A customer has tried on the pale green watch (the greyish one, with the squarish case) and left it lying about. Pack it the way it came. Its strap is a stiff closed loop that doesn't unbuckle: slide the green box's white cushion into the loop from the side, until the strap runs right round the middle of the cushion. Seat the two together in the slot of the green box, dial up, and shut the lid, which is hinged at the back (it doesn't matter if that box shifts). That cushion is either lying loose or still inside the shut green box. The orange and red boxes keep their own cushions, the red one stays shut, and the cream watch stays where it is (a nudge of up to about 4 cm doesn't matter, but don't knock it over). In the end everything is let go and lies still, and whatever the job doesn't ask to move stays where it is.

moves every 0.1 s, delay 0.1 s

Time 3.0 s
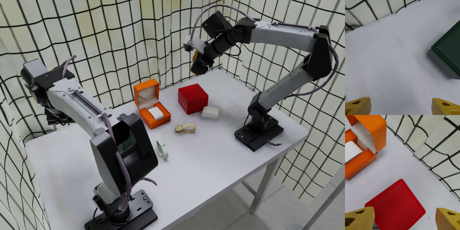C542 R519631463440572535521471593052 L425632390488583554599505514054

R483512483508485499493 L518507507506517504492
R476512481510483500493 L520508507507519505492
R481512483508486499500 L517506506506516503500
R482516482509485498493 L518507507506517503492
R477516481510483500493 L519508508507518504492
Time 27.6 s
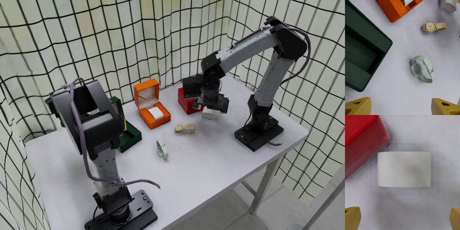C542 R540669442513591539596499472079 L456654399563567539577438482054

R499499503 L501499500
R500499502
hold
hold
hold
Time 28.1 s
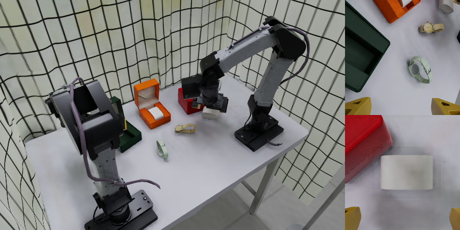C542 R539668443513590541596499472079 L457654399564566539576437482054

hold
R502508503 L502501495497496494509
R504517507499500501500 L505501490494491488509
R507522508 L508501487492488484512
R513525509 L510499486491487482508
R511522507500498497500 L510497487491486481512
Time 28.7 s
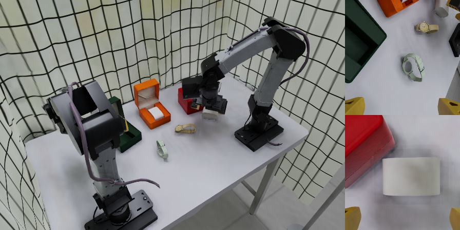C542 R539672444511591541596502471079 L458655396568561540569428493068

R511521506500498497500 L509496488492485481509
R510516504500498496500 L506496493495490488500
R510514503500498496500 L506495494496491489508
R508513503500498497500 L506496494496491489508
R509513503499498497500 L506497492495491489500
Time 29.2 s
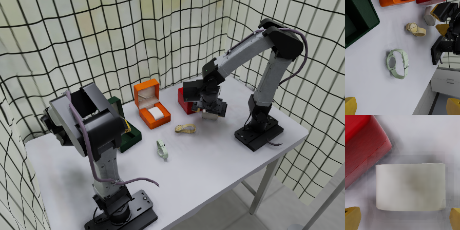C542 R540677446511590541596502471079 L461654391573551545552415510084

R509510503499498497500 L504497495497493492500
R509510502499498497500 L503497496498494493509
R508511502499498497500 L504498495497493492509
R508512502500498497500 L505498493496493491500
R509513502500498497500 L505498493496493491500
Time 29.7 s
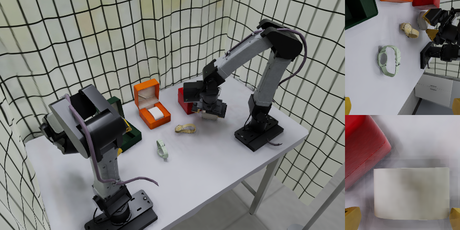C542 R540679447510591541596502471079 L462654389575544550540411520093

R509510501500498497500 L503498496498495495500
R509508501499498497500 L502499498499497498500
R508506501499499497500
R508506501499499497500
R507506500499498497500
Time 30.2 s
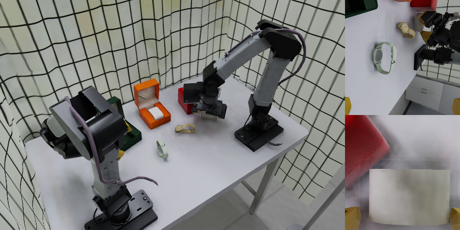C542 R540680447511590541596502471079 L463653387575541552534409524093

R507506500499498497500
R506505500
R504504500
R502502499
hold
